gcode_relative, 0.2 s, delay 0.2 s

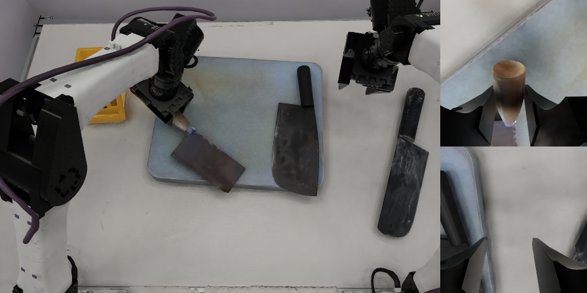R 448 -268 109, 45 -5 -89, -19 -98 -4, 56. L 403 137 71, 22 25 -94, 76 -64 1, 35. Camera 1 8 736, 43 3 -90, 1 -100 -3

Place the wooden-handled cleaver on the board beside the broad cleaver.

T1 G91 G1 X-8.2 Y-18.9 Z1.2 A0.6 B-1.9 C-1.8 S56.6
T2 G91 G1 X7.2 Y-9.4 Z0.4 A0.6 B-0.6 C-3.3 S0.0
